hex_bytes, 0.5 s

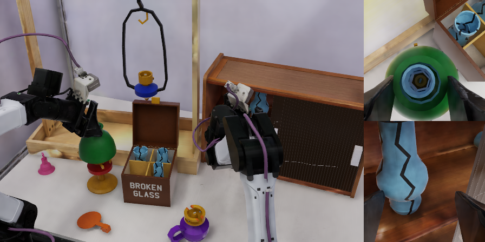R 219 669 1042, 71 -15 69, 69 1 -72, 75. L -250 666 970, 61 52 59, 69 0 -72, 52. Camera 884, 0 55 83, 100 0 0

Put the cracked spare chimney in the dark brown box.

7A178A8F380F84F80523474880386F8008008008DC
